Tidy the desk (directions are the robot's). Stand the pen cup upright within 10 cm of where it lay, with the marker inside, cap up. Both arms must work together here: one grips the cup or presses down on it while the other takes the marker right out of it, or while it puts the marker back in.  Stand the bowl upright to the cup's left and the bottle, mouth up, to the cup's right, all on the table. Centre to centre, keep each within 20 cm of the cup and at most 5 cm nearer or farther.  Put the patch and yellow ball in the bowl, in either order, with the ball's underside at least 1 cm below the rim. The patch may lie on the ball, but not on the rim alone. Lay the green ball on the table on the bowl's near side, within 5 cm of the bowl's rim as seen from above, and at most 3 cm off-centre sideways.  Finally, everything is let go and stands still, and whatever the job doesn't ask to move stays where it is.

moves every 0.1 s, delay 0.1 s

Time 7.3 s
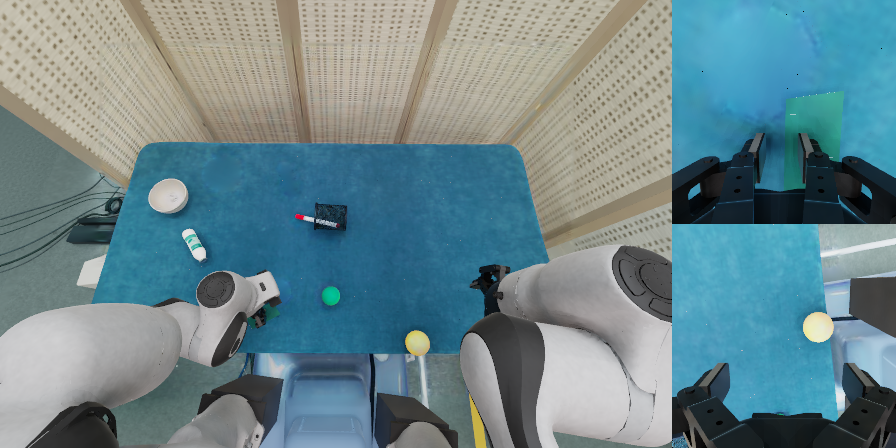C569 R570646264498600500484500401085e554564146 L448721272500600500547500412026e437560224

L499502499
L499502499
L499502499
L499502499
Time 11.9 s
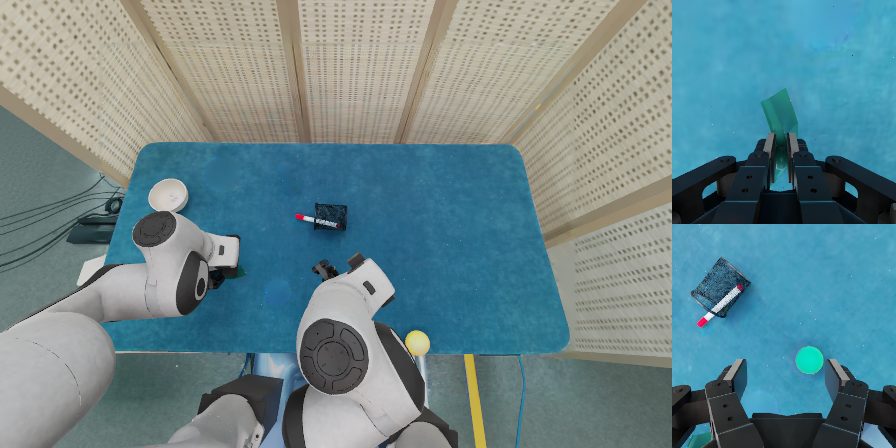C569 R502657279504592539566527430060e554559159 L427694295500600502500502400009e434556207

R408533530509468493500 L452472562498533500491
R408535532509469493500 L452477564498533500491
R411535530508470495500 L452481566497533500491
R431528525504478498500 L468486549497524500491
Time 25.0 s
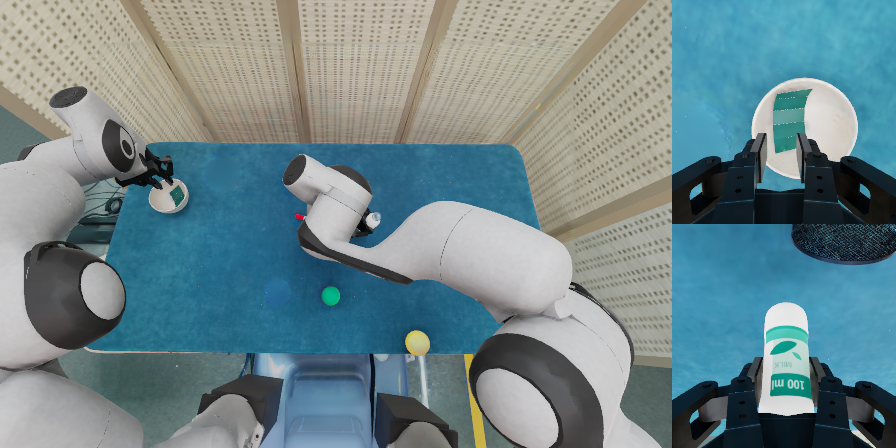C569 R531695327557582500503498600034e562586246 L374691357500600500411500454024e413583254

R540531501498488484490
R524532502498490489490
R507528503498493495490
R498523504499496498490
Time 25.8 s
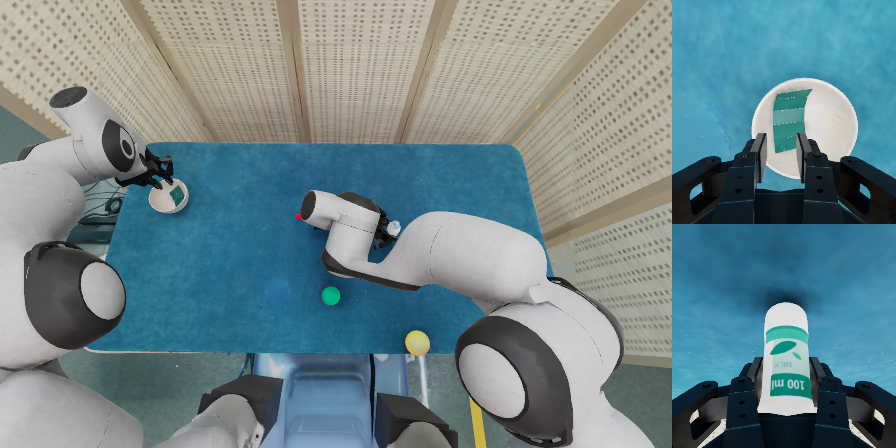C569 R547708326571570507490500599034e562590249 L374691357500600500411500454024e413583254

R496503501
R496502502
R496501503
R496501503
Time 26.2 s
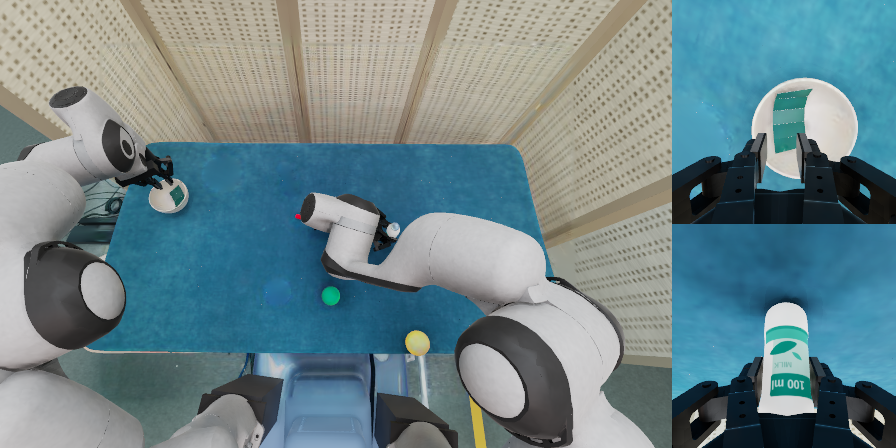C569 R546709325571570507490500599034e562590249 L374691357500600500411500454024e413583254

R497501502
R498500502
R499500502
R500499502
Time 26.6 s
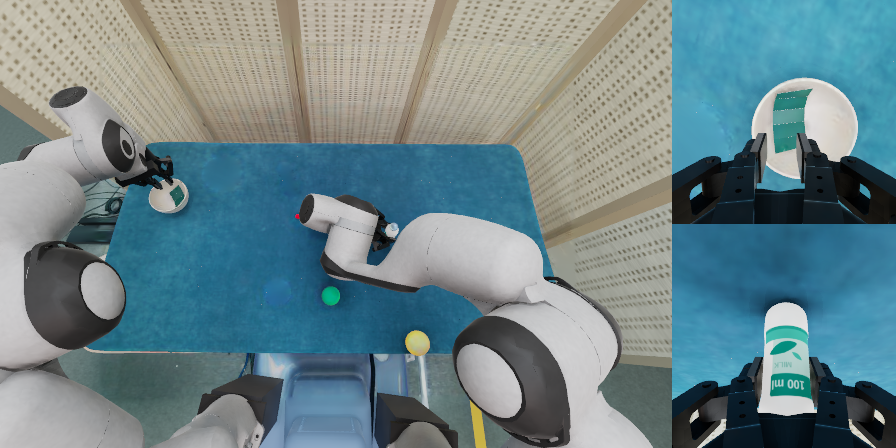C569 R545709325571570508489500599034e561590249 L374691357500600500411500454024e413583254

R500499502
R500499502
hold
hold
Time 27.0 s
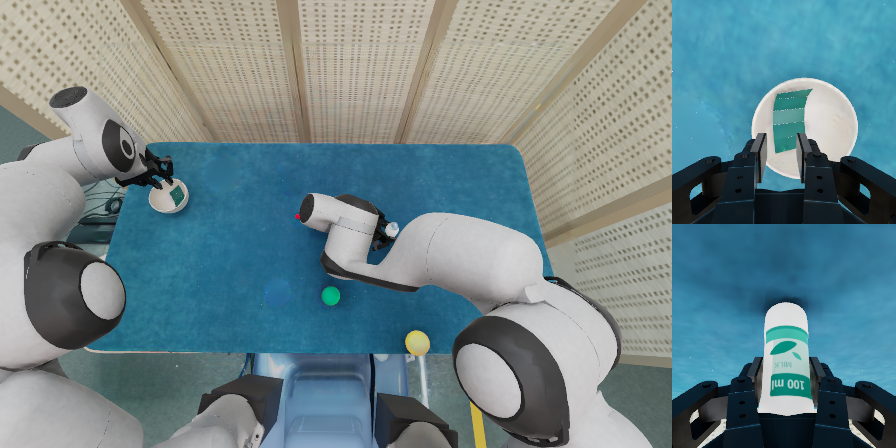C569 R545709326571570508489500599034e561590249 L374691357500600500411500454024e413583254

hold
hold
hold
R500501499499500500524 L506501499499498499508
R500501499499500500524 L513501498498497497508
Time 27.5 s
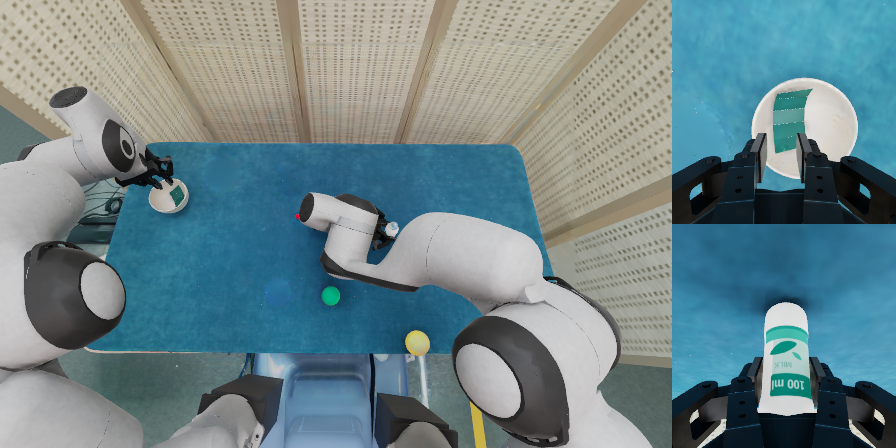C569 R545709326571570508489499599034e561590249 L374691357500600500411500454025e413583254

R499500499499500500524 L532502495494492493506
R499500499499500500516 L549503492491488489500
R496497499499500500507 L569504489487484484500
R494495498 L581504489485481481500
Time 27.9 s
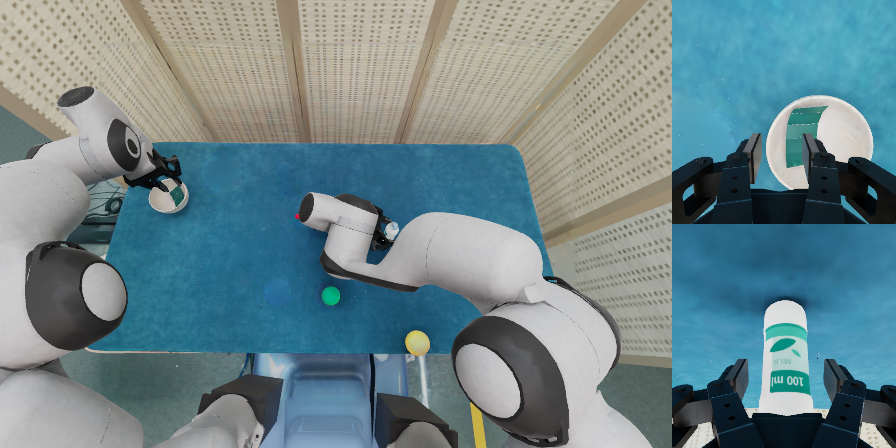C569 R545709326571570508489499599058e561590249 L382692356506600496415503447032e414583255

R484486498500501501500 L587505489484480479500
R475478497 L588506490483479479500
R458469497504501505500 L587509491483479479500
R445463498508501508500 L586512492483479479500
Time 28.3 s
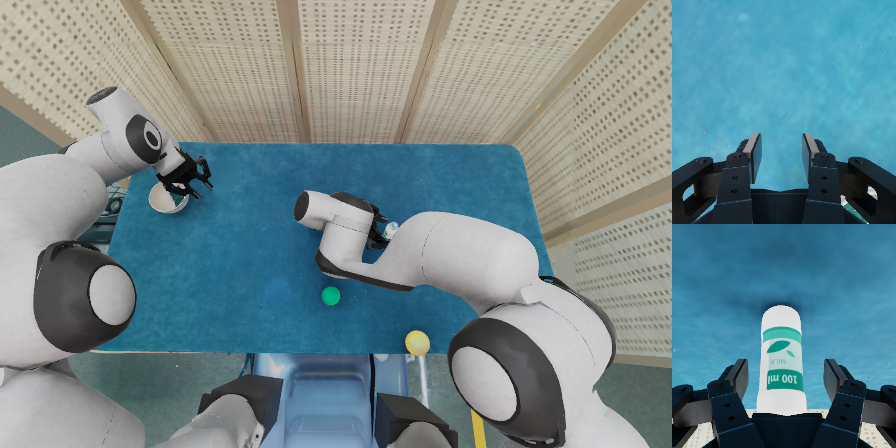C569 R540707327570571509489498599058e559589248 L407694352526595485429508430032e417583256

R431465500514502513500 L586515493483479478500
R421469503519503518500 L586516492483478478500
R415477505522504521500 L585518491483478478500
R413483505523504523500 L585519491482479478500
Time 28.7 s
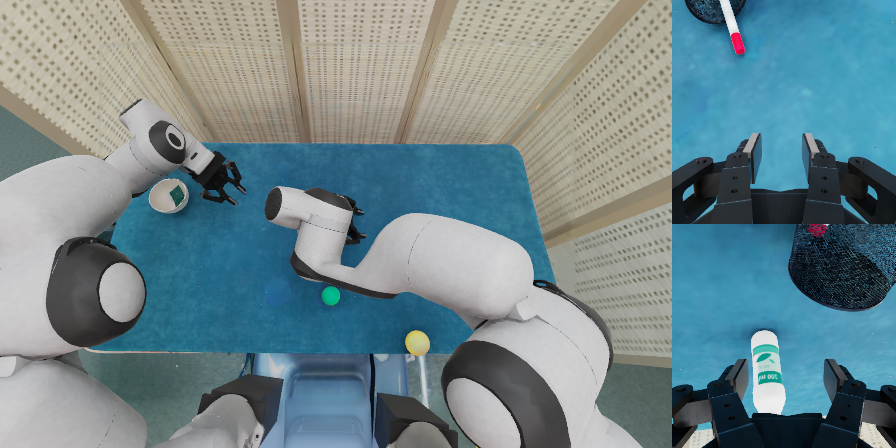C569 R519697328559578519490483598058e554585245 L432698349548585480448509415032e418586259

R420489504521505522500 L578520492484480479500
R427492504520504520500 L571520494485481481500
R446494504516504515500 L552517499489485485500
R462496505513503511500 L537514502493488489500
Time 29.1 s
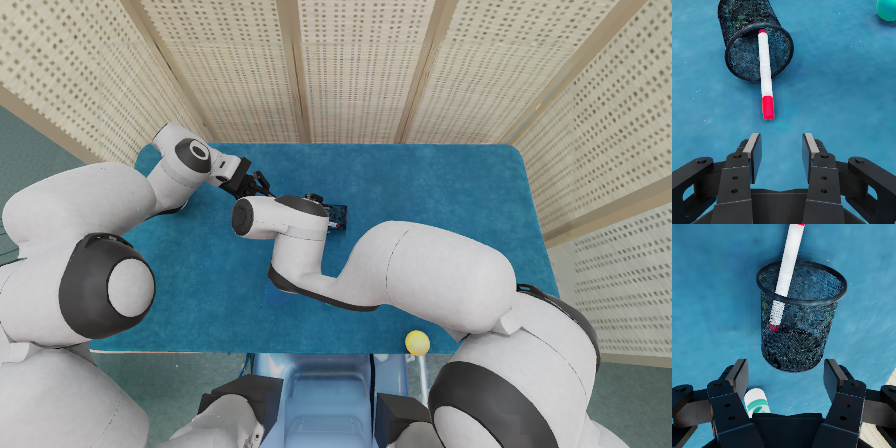C569 R494694330542584534499463593058e549583243 L455703345567571478467502406032e419589261

R480498504508502507500 L521507506497492492500e503510508
R492499504505501504500 L511502508499495495500e503507505
R499500503503501502500 L506500509500497496500
R500500503503501502500 L504500509501498497500
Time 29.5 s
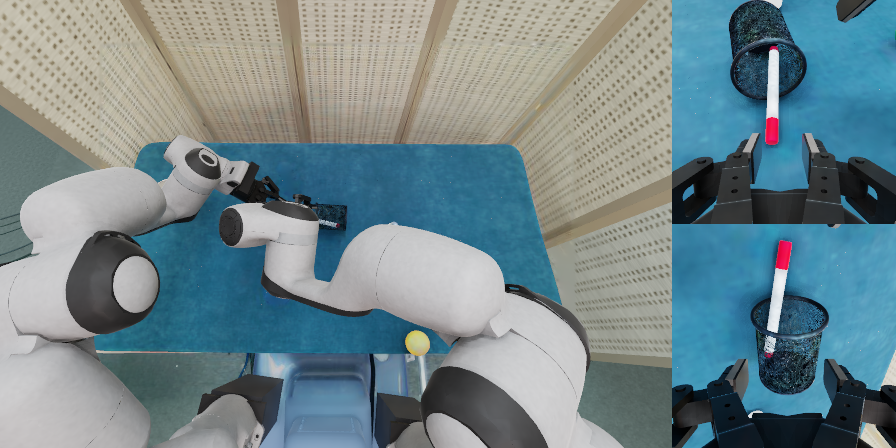C569 R486693330538584539503457590058e547583243 L461706344572566479473499404032e419591263

R500501503503501501500 L505500509501498497500
R500501502 L505500509
L504501508
R501502500 L503501507
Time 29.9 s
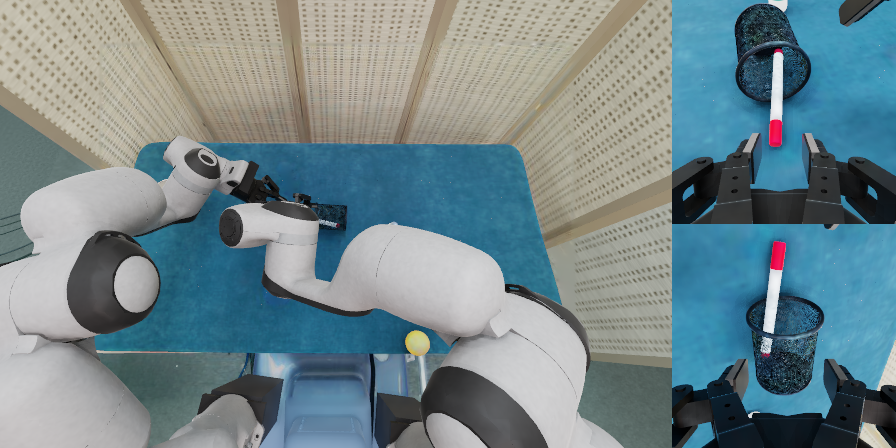C569 R486692331537583541504455589058e547583243 L462706345574565481476499403032e419591263

R501502499 L501501505
R501503498 L500501504
R501502498
R501502498
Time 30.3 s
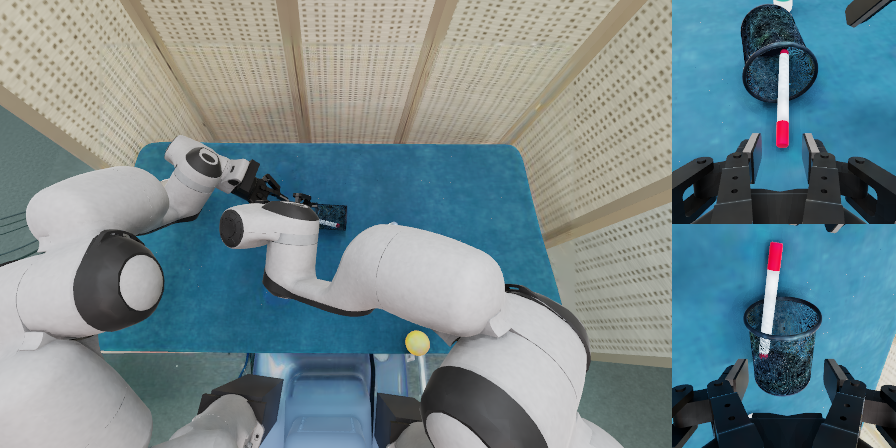C569 R486692331537583541504454589058e547583243 L462706347574564481476500403032e419592264

hold
L500499498
L501498498
L501498498
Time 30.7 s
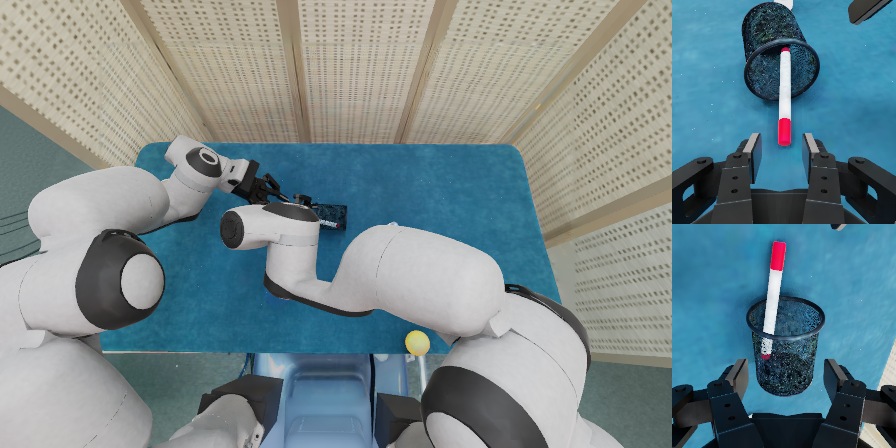C569 R487693331537583541504454589058e548583243 L462706347574564482476500403032e419592264

L501498498
L500498498
L500498498
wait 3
R500504504499499500527 L503502501
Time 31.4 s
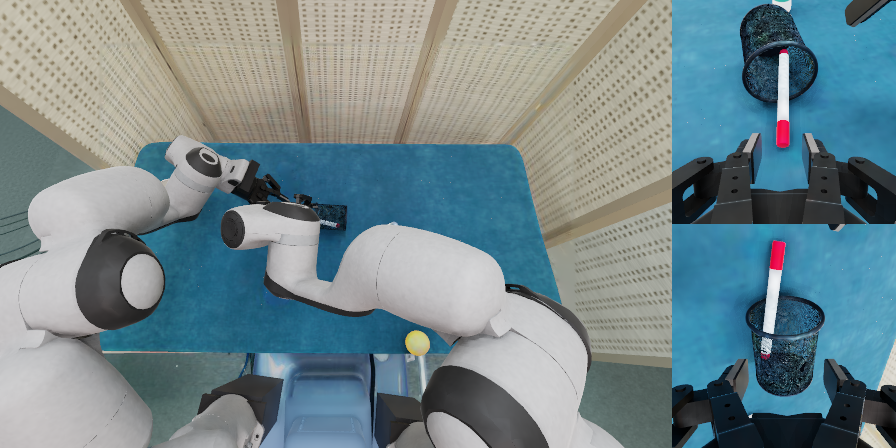C569 R487693331537583541504454589058e548583243 L463706347575564481475500403032e419592264

R501508508499499500527 L507504503
R504520516499499500524 L516512503
R507530523499499500514 L525519502500501501500
R511540528499499501505 L531526500
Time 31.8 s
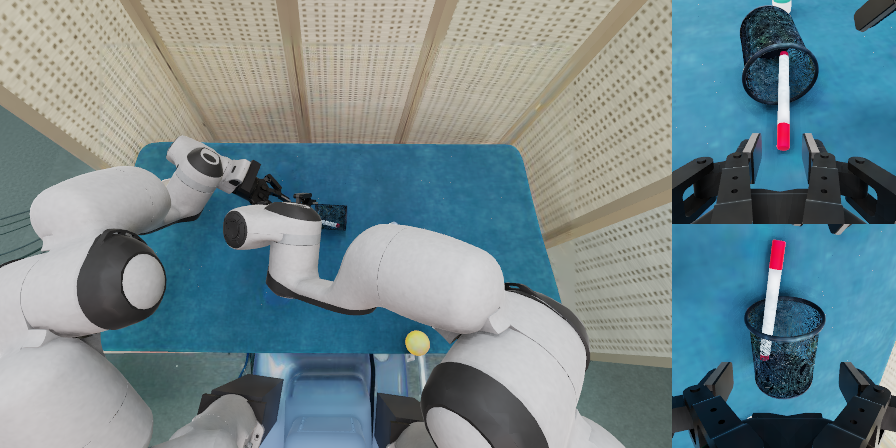C569 R488696332537583542503454589085e548585244 L465707346575563480474500403032e420593265

R513546530 L533531500
R511543527 L530531500
R508538525 L525528500
R504528521 L518522501
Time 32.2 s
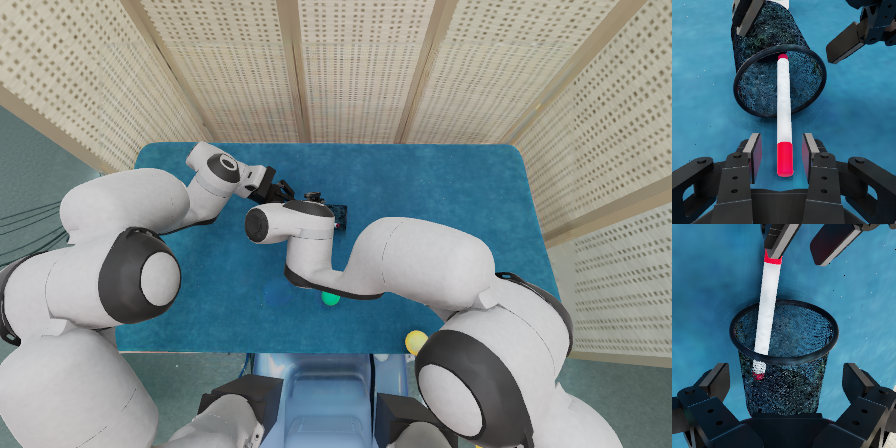C569 R493707338536584541503455589085e549591249 L473713345574563478473499404032e423596267

R501520518 L513518502
R500512510 L507513498502498501500
R500507503 L503511494502498501500
R499503502 L501509494502498501500
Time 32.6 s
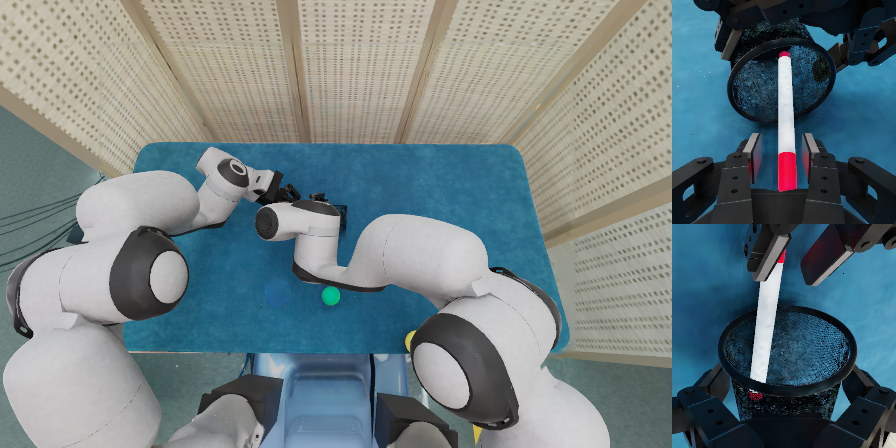C569 R495714340535585540504456590085e550595252 L477717344575563478473498404032e424598268

R499501502 L501507495502498502500
R499501502 L500505498502498502500
R500501502 L500504499502498502500
R500501502 L500503500502498502500
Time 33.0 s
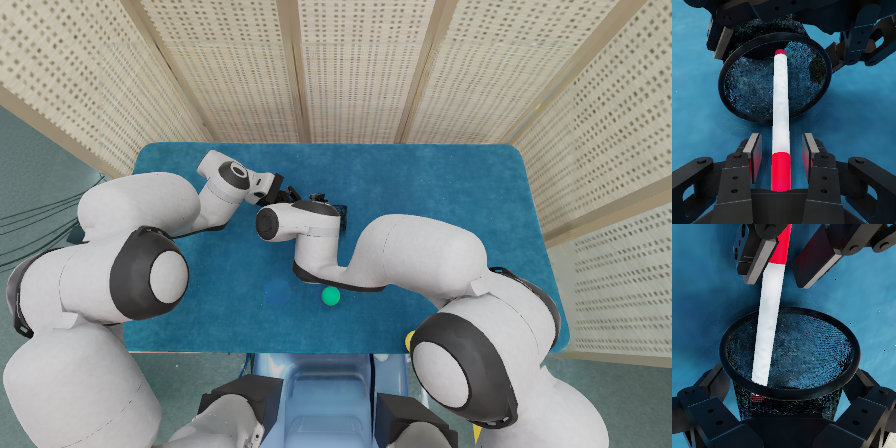C569 R495714340535585540504456590085e550596252 L477718342575563478473498404032e424598268

R500501502 L500503500502498502500
R499500502 L500502499
R499499502 L500500498
R499498503 L499499498
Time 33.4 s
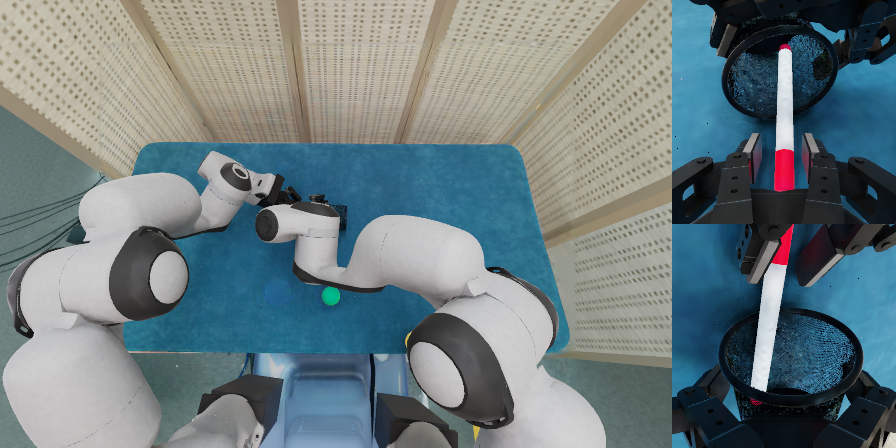C569 R495715340536584541503455589085e549596252 L478719343574564480474499403032e424598268

R500497503 L499499498
R500497503 L499499498
R501498502
hold
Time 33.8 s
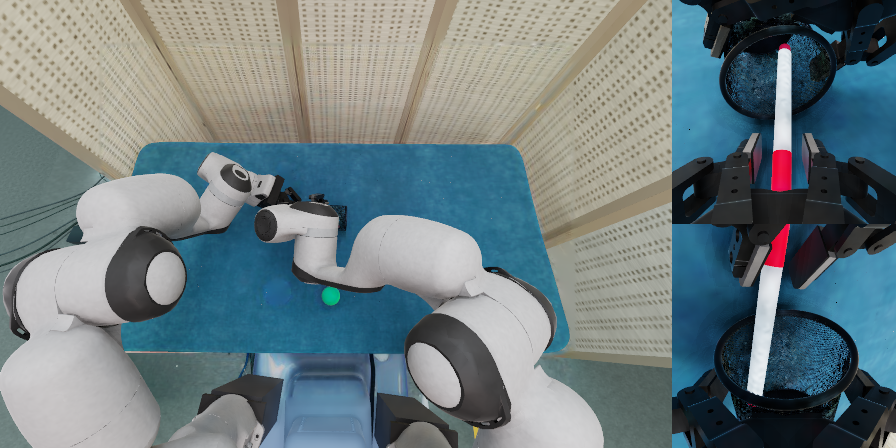C569 R495714341536584541503455589085e548596252 L477719342574564480475500403032e424597268

hold
hold
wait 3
R500500499500500499460 L500500501500500500468
R500500499500500499460 L500499501500500500468
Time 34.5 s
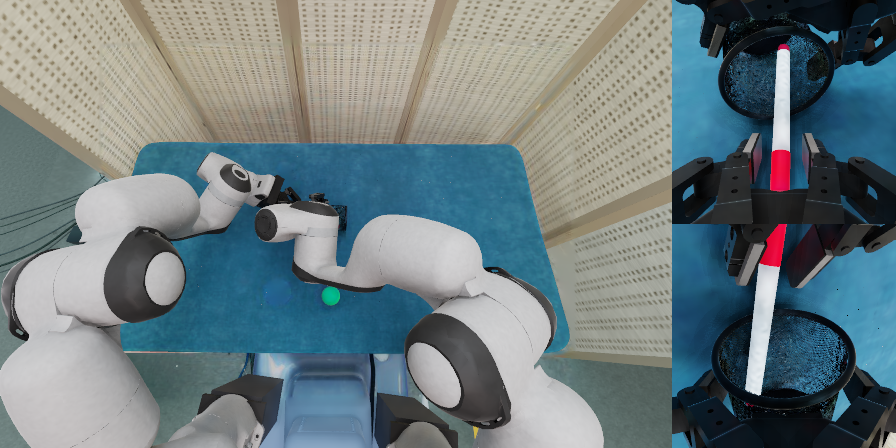C569 R495714341536584541504455589081e548596252 L477719342574564480475500403029e424597268

R500500499500500499460 L500499501500500500471
R501500499500500500460 L500499501500500500480
R501500499500500500460 L501499500500500500486
R501500499500500500460 L501499500500500500486
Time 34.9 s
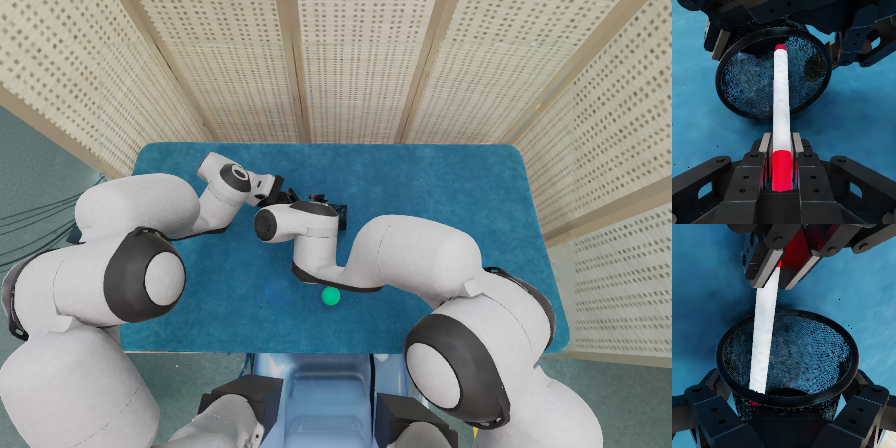C569 R495714341536584541503454589079e548596252 L477719342574564481475500403014e424597267

L498498501500500500486
L495497502
L484493505
L474491507
L458488511
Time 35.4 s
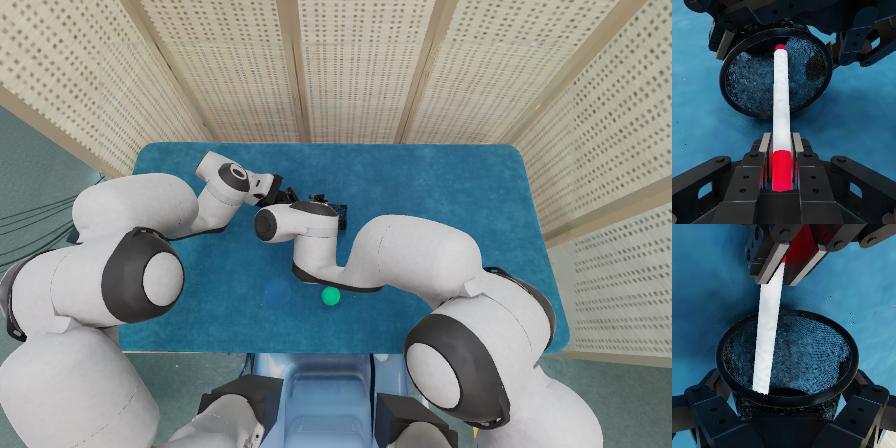C569 R495714341536584541503454589079e548596252 L476718343574565482476500403014e423596267

L447486512
L442484512499503501490
L442483512499504503490
R501496499 L455478509500504508490
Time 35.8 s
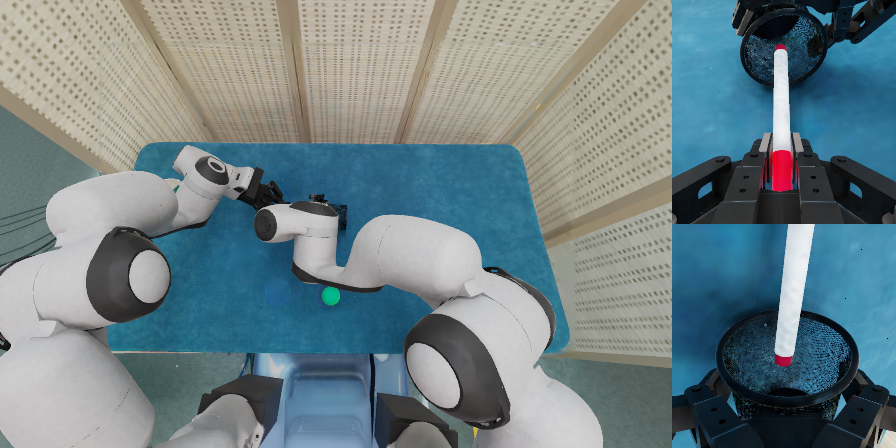C569 R495714341536584541503454589079e548596252 L461714347574565484478502403014e419595266

R501493499 L467473506501504512490
R501484499500501501490 L483466501502503518490
R501475499500503503490 L493460497502503523490
R501469497501510511490 L498458494503501527490
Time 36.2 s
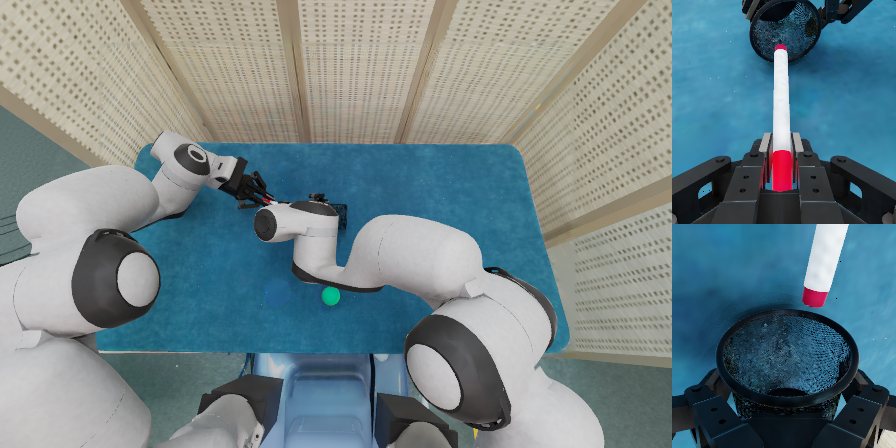C569 R495713341536583542504454589079e549595251 L451706351568572486476503403014e418591263

R500465495502515517490 L499457493504500529490
R500468492505523526490 L497458491505499529490
R501473490507528532490 L494459490505499529490
R502478486510531535490 L492460490505498529490
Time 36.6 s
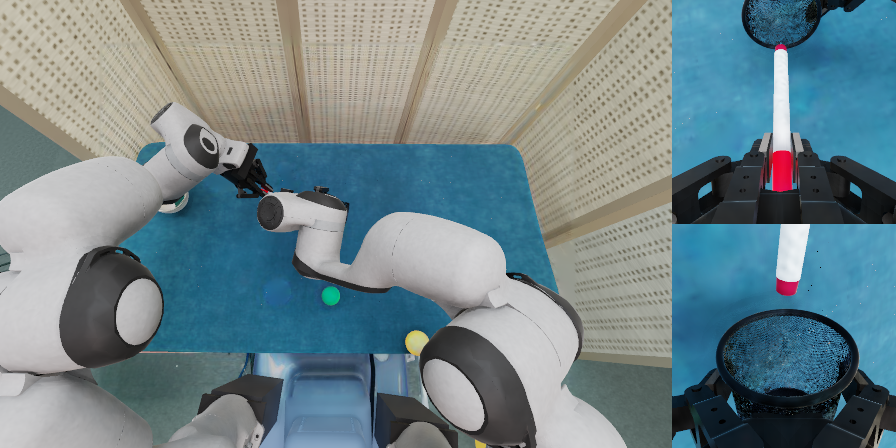C569 R495704342528587540526453585079e552589248 L452693352547587489473502404014e427580255

R503482483512532536490 L491460491506498529490
R503484480515533535490 L492460493506498529490
R504484478518533533490 L493459494507498528490
R504486480519530527490 L495459494507497528490
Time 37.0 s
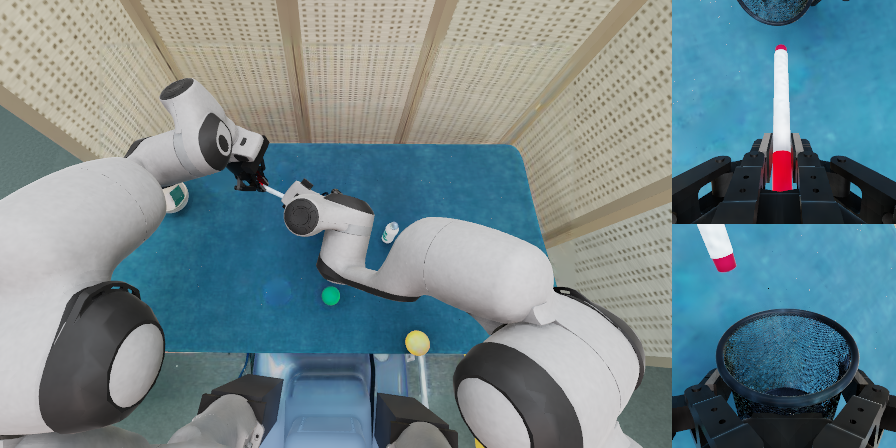C569 R496700340510589545566460563079e558582243 L451680351522597494472501404014e434571245

R504488481516524521490 L495472495505497520490
R503489484516522519490 L496473495505497520490
R501489488514518515490 L494484496503497514490
R500491489516519515490 L501482492504497516490
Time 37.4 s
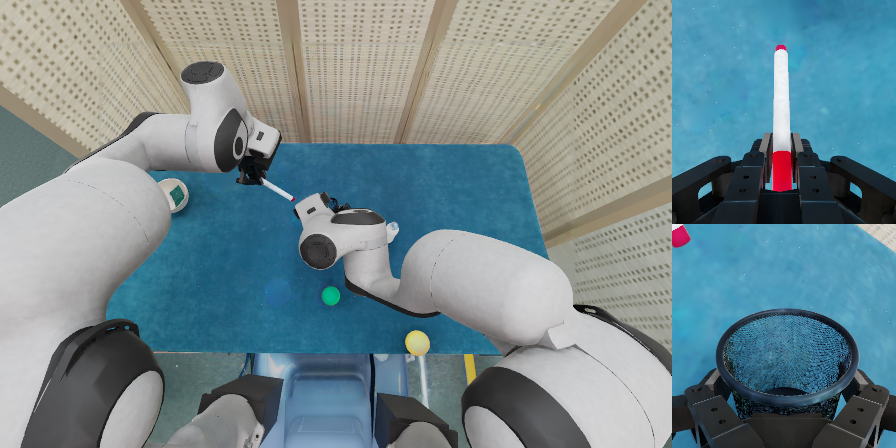C569 R498698335504581558588469537079e558577238 L452670350502600500472501404014e438566238

R499492492515516512490 L502488492502497512490
R501493491519520513490 L509482487503498515490
R501493494516517510490 L506486489502498512490
R501495493522521511490 L516484482503497515490
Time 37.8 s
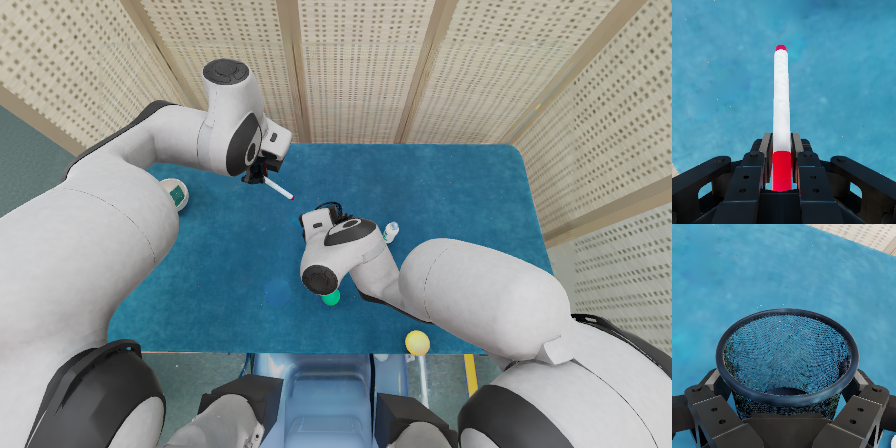C569 R499698332506572570597479514079e555575235 L456665349490599505472502404014e441565235

R501496492528526512490 L526483476503497517490
R500501492532528512490 L537485471504497519490
R496507490532526512490 L546486468504497520490
R492515493525519509490 L548489467505497520490
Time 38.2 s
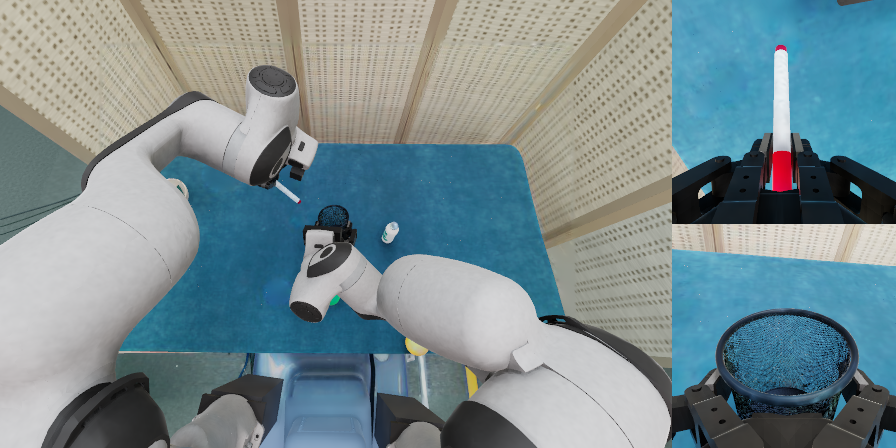C569 R502698330519554582598487485079e550575235 L465662344478597507471501404014e444563231

R492523498519514507490 L546491468505496520490
R493525503511508505490 L543494470506496521490
R495523507507505504490 L542497473506496521490
R495517509504502503490 L539500478507496520490
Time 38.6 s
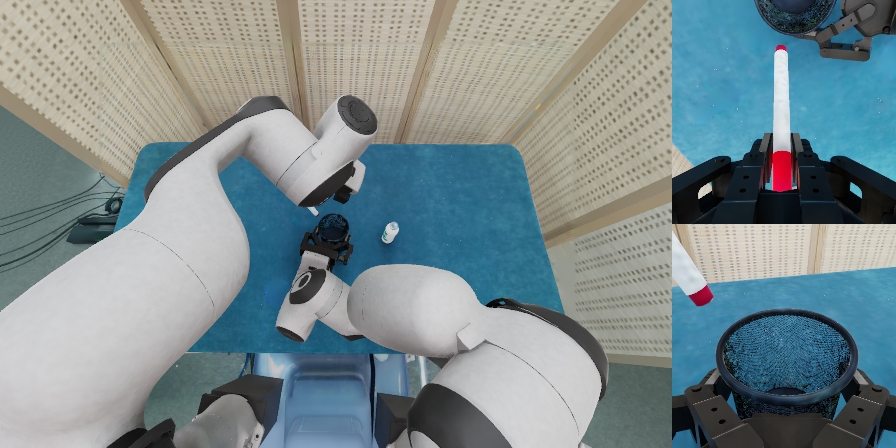C569 R502704326529541587595497470079e545580239 L482660333462592511471499404014e449563228

R494511509503501502490 L537503484507496519490
R492506508503500501490 L527505494506496515490
R491503508 L518504501505496512490
R490502508 L507502508504496509490
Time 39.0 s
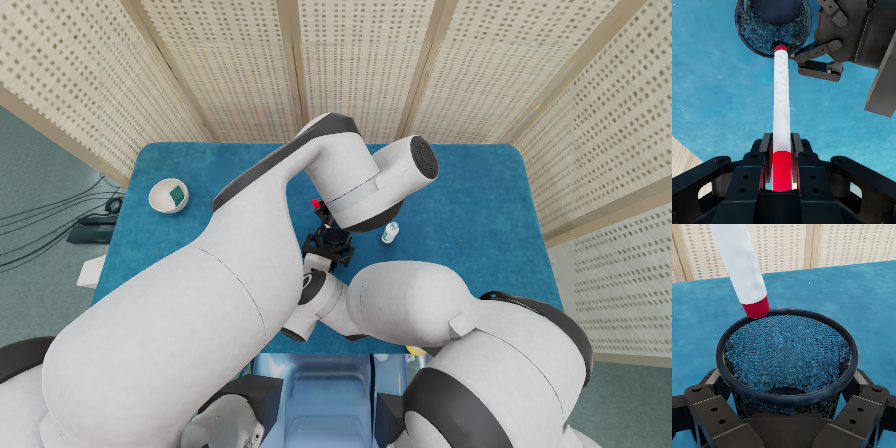C569 R503707326530540587595498469079e544582241 L494662324449585515471499404014e455564228

R490502508 L500499511503496506490
R491502508 L497496511503496505490
R491502508 L497495510503496505490
R492503507 L497495510503496505490
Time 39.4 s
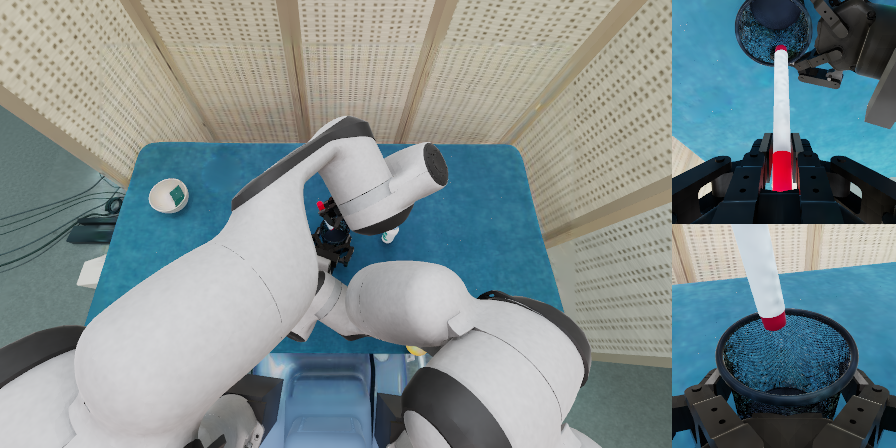C569 R502706326529539587595498469079e544583242 L496663324447584515471499404014e457566230

R494503505 L497496510503497504490
R497503503 L499498508502497503490
L500500505502498502490
L500500503
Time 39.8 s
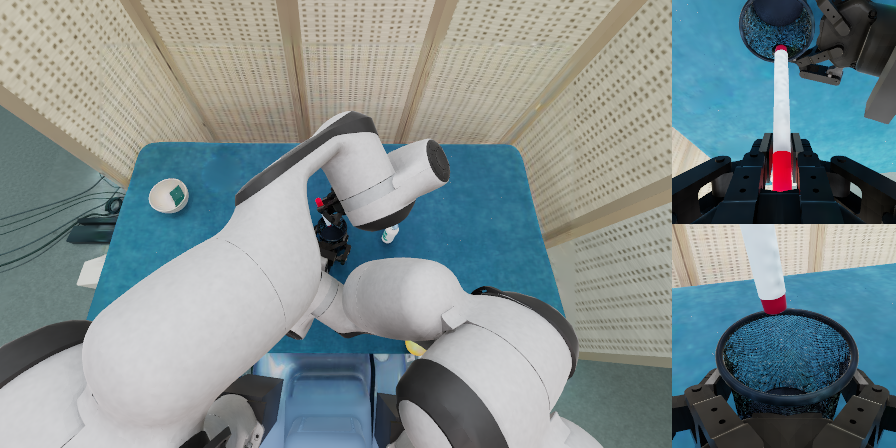C569 R500707328529538588595499469079e543585243 L495662326444582515474500404014e458566231

hold
R501500498
R501500498
R501500498
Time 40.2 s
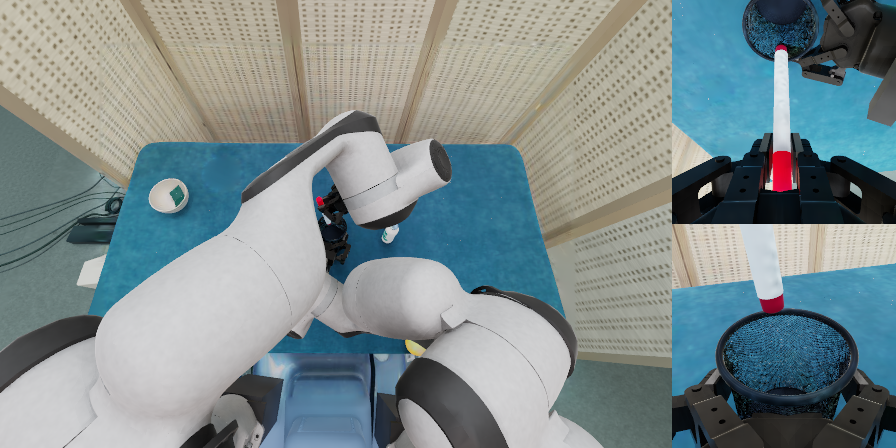C569 R500707328529538588595499469079e543585243 L495662327443581515475500403014e459567232

R501500498
R501500498
R501500498
R501500498
R501500498
R501500498 L501502500
R501500498 L503505502
R501500498 L506515504
R501500498 L510526507
R501500498 L512540507
R501500498 L514551509
R501500498 L515557508
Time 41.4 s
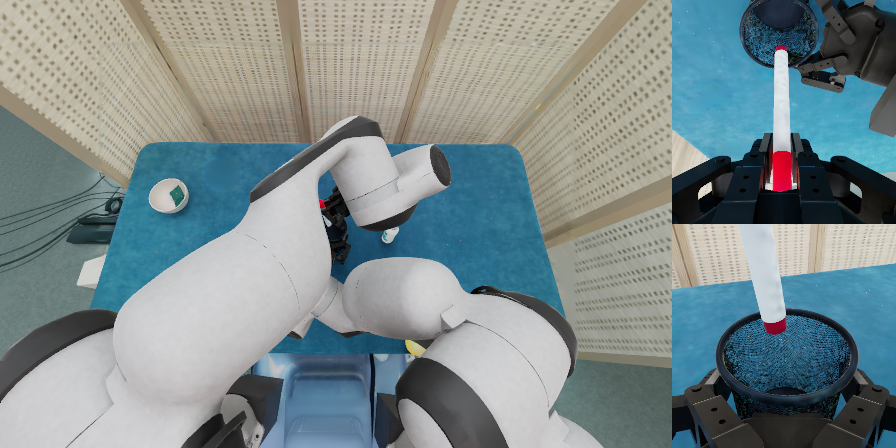C569 R500707328529538588595499469079e543585243 L497669327442580514475499403014e461570235

L514558508
L512553507
L511546506
L510535506
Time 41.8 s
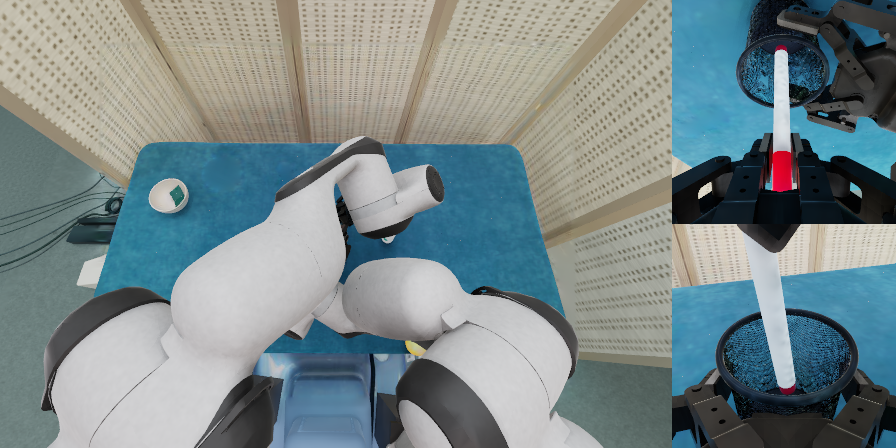C569 R500707328529538588595499469079e543585243 L499682327442580514475499403014e464574240

L509526507
L506518503
L502512499
L502509499
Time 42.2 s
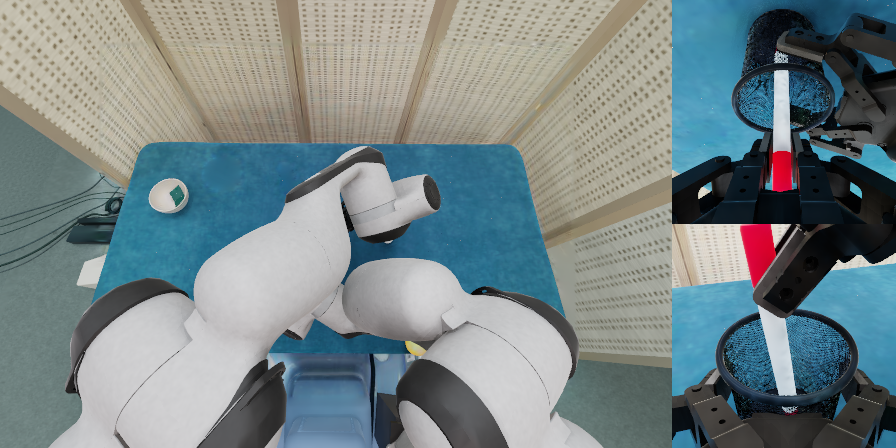C569 R500707328529538588595499469079e543585243 L499689327442580514475499403014e466576242

L502508499
L502507500
L502506500
L502506501
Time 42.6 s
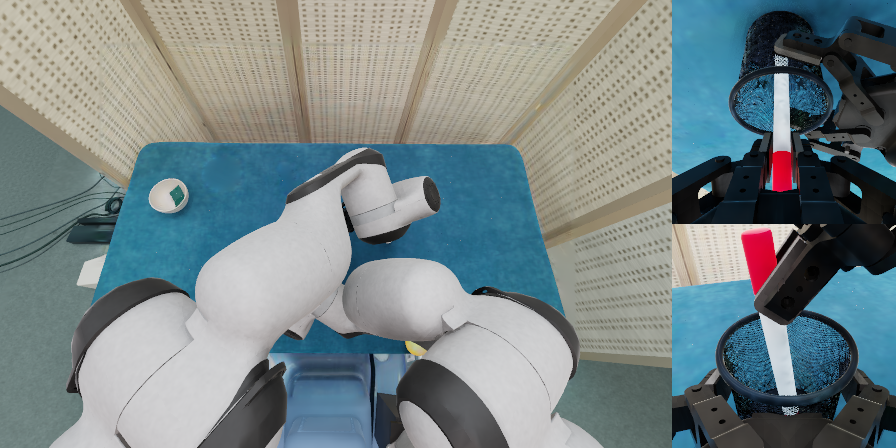C569 R500707328529538588595499469079e543585243 L500690326442580514475499403014e466577242

L501505500
L500503500
hold
hold
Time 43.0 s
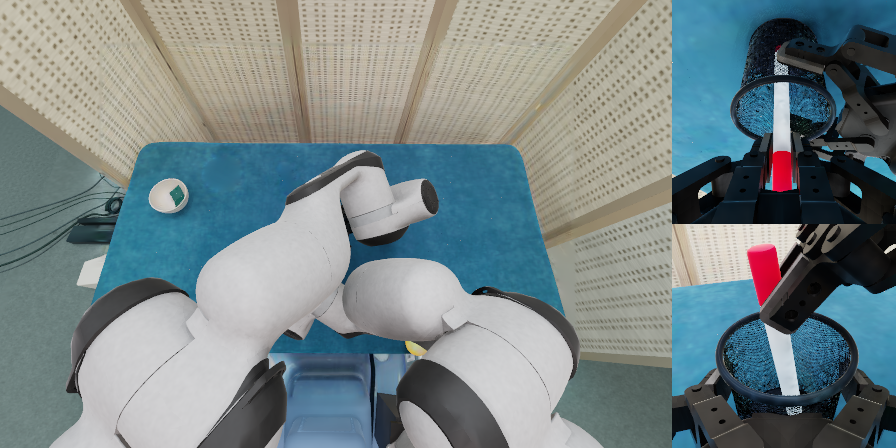C569 R500707328529538588595499469079e543585243 L500691326443581515474500403014e466577242

hold
L499498500
L499498500
hold
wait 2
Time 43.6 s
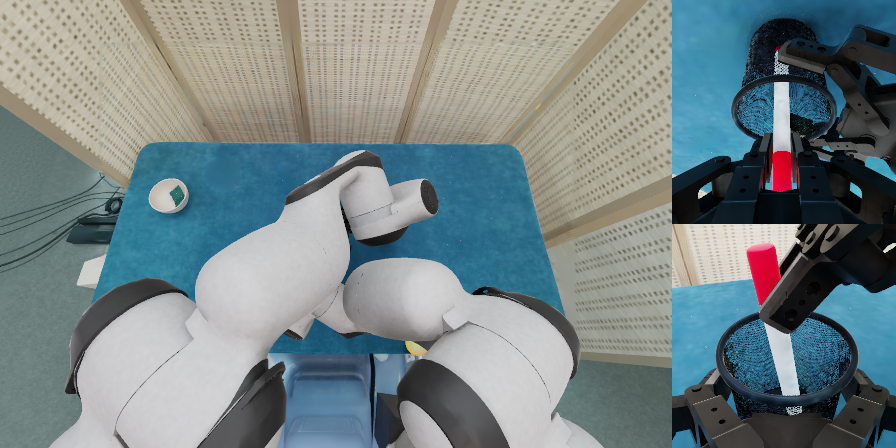C569 R500707328529538588595499469079e543585243 L500691326444581516474501403014e466576242

hold
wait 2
R500500500500500500514 L500500500499500500524
R499500500500500500506 L500500500499500500524
R499500500500500500506 L500499500499500500524
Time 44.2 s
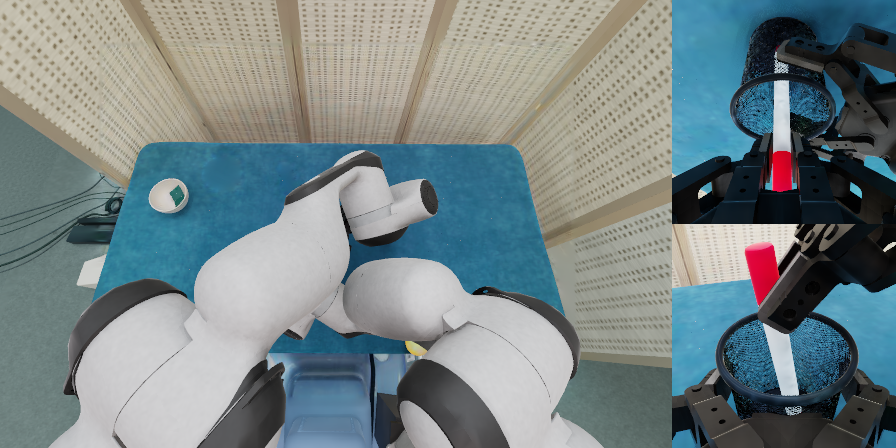C569 R500707328529539588595499469081e543585243 L500691326444581515474501403018e466576242

L501499500499500500516
L503496499499500500507
R499499499 L506493498
R498497496 L512483496
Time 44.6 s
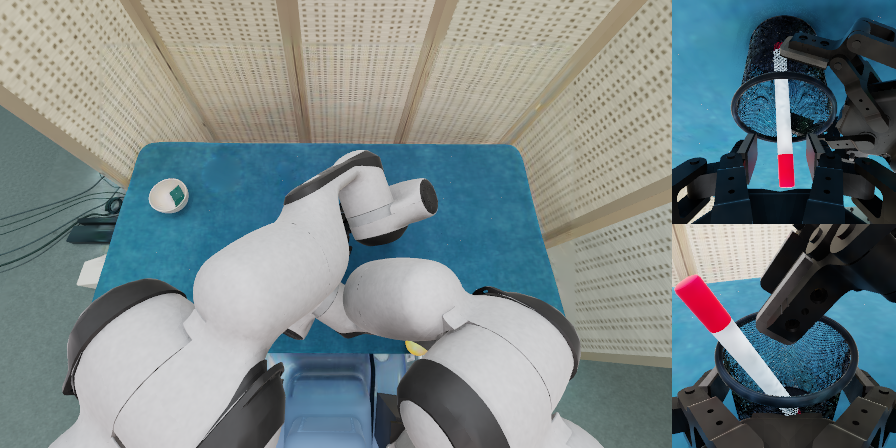C569 R500707328529539588595499469085e543585243 L500691326444581516474501403038e466576242

R497496492 L517474494
R494491481 L509467496500495499500
R491485472 L498464497501490498500
R490472466 L472469504504480496500
